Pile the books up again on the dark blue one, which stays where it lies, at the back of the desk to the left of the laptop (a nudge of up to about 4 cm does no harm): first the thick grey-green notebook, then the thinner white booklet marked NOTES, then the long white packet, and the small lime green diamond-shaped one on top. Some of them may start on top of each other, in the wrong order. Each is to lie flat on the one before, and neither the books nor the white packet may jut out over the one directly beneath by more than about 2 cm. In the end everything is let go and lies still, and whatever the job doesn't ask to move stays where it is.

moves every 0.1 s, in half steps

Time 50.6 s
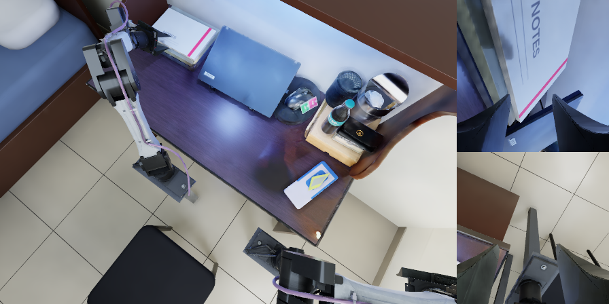C573 R609663212540591493481500402063 L440692429545559567532419550046

L486526471491496505500
L485522474494496506500
L484520477494496506500
L486516483494496506500
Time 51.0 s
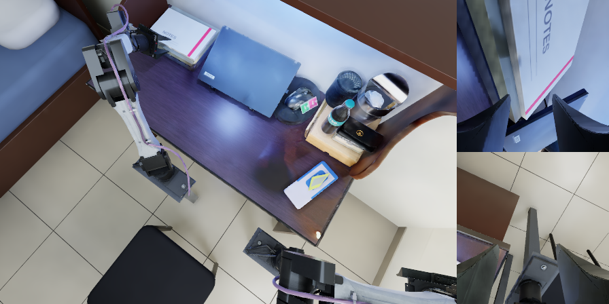C573 R609663212540591493481500402063 L440694426545560566532420551046

L488510491496496505500
L492506493
L495506496
L498504497
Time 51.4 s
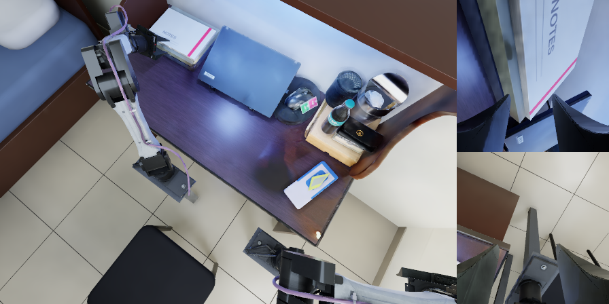C573 R609663212540591493481500402063 L439694425543561566533421552046

hold
hold
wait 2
L496492489
L489486476
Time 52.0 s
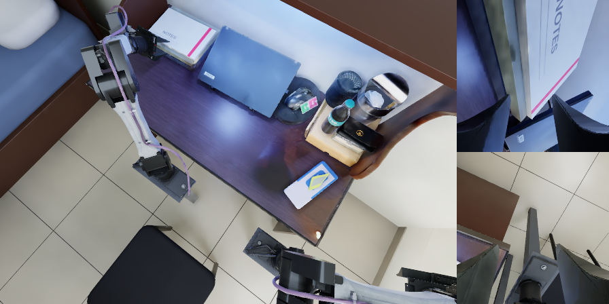C573 R609663212540591493481500402063 L438695424543563565533422553046

L484464452507508508500
L484444431512516516500
L506418409524532534540
L523404399535546549540
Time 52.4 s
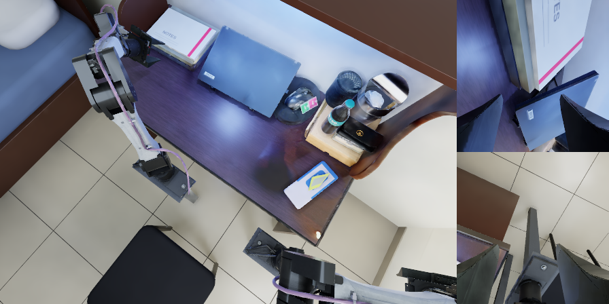C573 R609663212540591493481500402063 L436685410541564565544424548074

L550418391543560559524
L568440390546568561500
L593476389544572560500
L608498390541574560500
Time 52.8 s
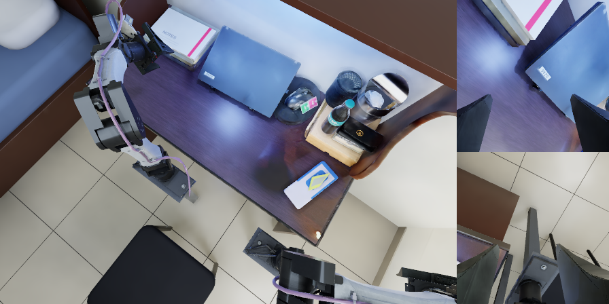C573 R609663212540591493481500402063 L447673391543561566575435511086

L611510393540574558500
L609512396540572558500
L608514399538566554500
L606516400536562551500
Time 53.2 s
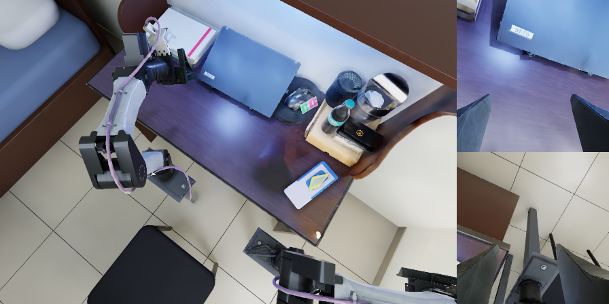C573 R609663212540591493481500402063 L467672372552559561585461466086

L597518408530550545500
L590522416526542541500
L582524426520530535500
L577524433516522532500
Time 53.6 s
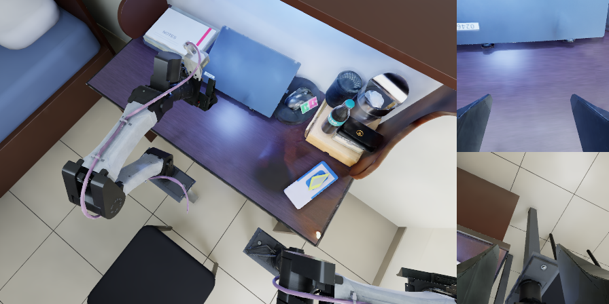C573 R609663212540591493481500402063 L483672357558559556577482439086

L574524437513514527500
L574522439511508524500
L575522441511502519500
L578520444513498518500
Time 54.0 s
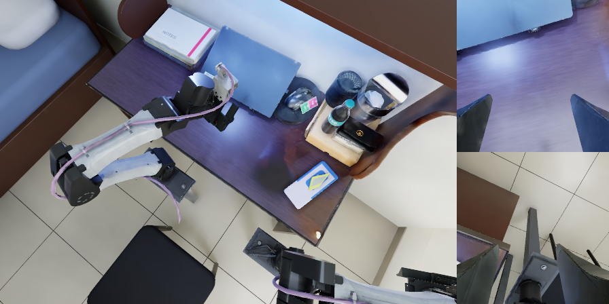C573 R609663212540591493481500402063 L500674341560562550565499424086

L589522442512496516500
L599518439511494512500
L616504436513492506500
L630488433513490499500
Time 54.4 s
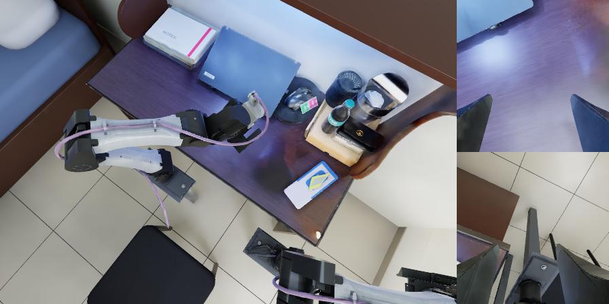C573 R609663212540591493481500402063 L516680327556567549558511419086

L637488429511490496500
L638492423511490496500
L641498420510490494500
L643504416510492494500
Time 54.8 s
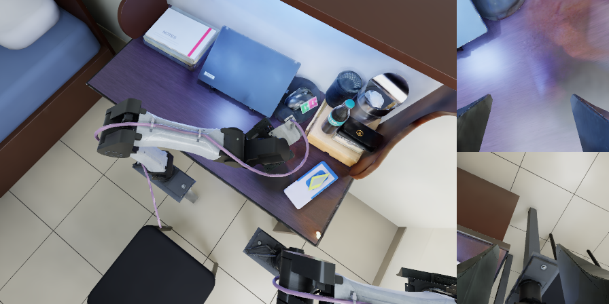C573 R609663212540591493481500402063 L535681314556565551556516418086

L640512415510492497500
L639520413511492499500
L635524414510492497500
L631530416510492497500
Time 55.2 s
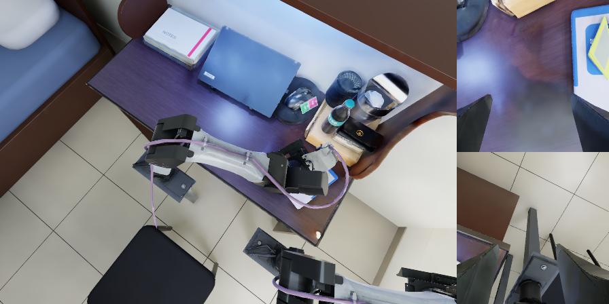C573 R609663212540591493481500402063 L559684298554564554554523419086

L621534422510492497500
L615536427507492496500
L593554440507494496500
L577570449506494494500
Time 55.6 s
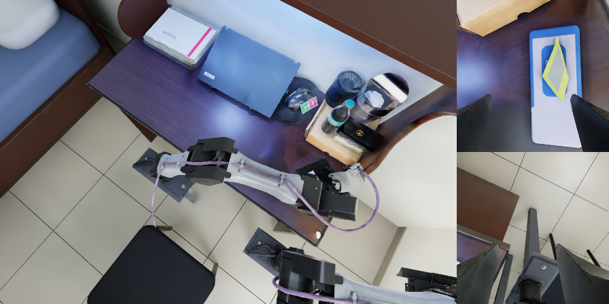C573 R609663212540591493481500402063 L575689288553563557555526420086

L546574467505494497500
L525572479503496498500
L516548484
L511532487
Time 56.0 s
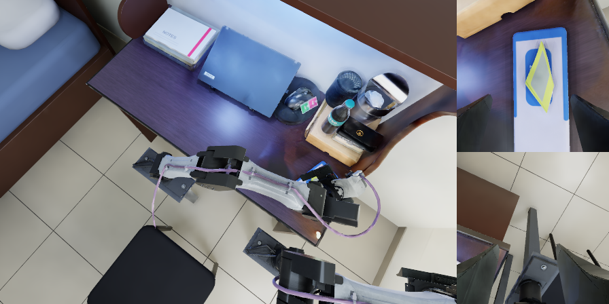C573 R609663212540591493481500402063 L579695286553562558555526421086

L505534488
L505534488
L505534488
L505534488
L503532489
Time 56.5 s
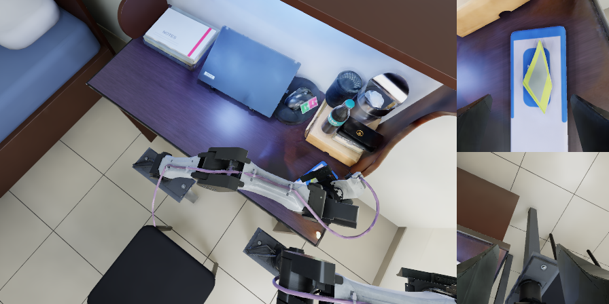C573 R609663212540591493481500402063 L579698285552562559556527422086

L502520492
L504504495
L506494499
L504492500
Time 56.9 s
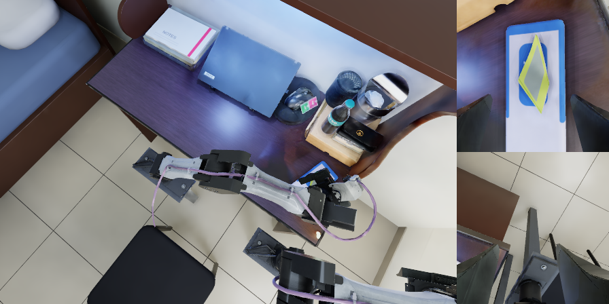C573 R609663212540591493481500402063 L579700285552562559556528422086

L506494499
L504494500
L504494500
hold
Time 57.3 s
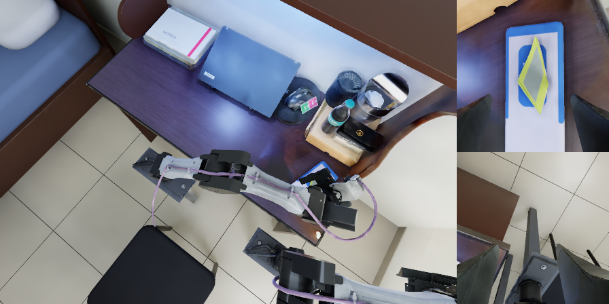C573 R609663212540591493481500402063 L579700285552561559556527422086

hold
hold
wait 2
L506512499
L512522498
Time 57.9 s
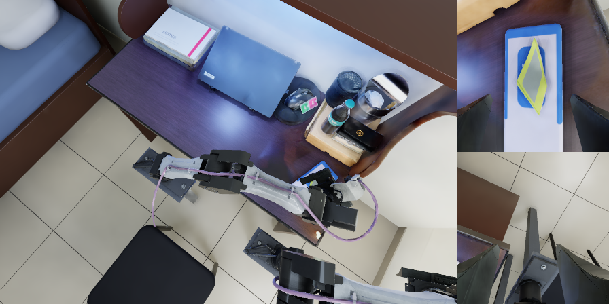C573 R609663212540591493481500402063 L580700284553561559557526422086

L511536499
L505544501
L499542503
L494542506
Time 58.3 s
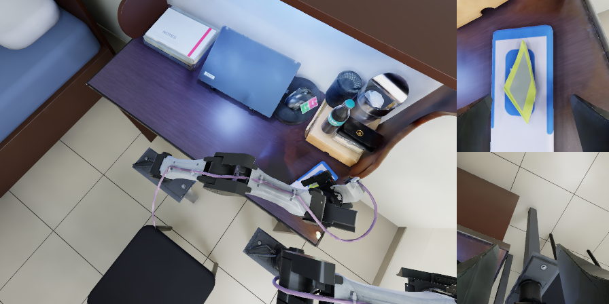C573 R609663212540591493481500402063 L583704283554560559557524422086

L484536516
L471534526502502508500
L463530535501502509500
L462512538500502507500
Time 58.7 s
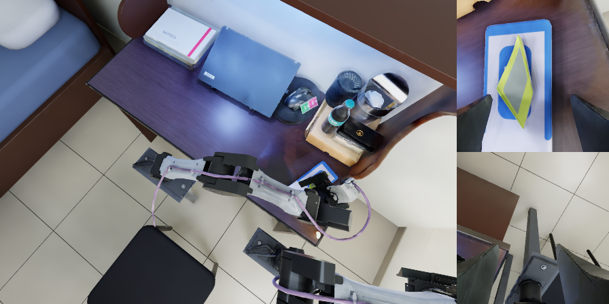C573 R609663212540591493481500402063 L582708284556559558558522422086

L463506540495502507500
L466510538491502505500
L470512531487502501500
L469514527483502498500
